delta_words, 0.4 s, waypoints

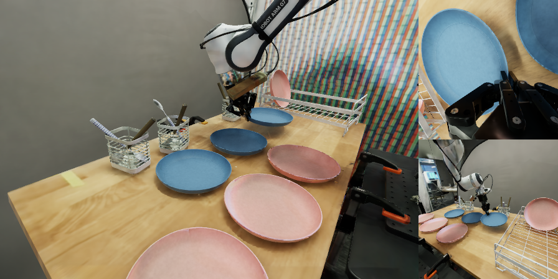R 163 256 782, 45 88 18, -83 48 -29, 4. Camera 319, 1 42 91, 100 -3 0

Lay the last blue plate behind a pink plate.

R left 12 down 35 away 12 tipnear 2 ccw 2 close 4
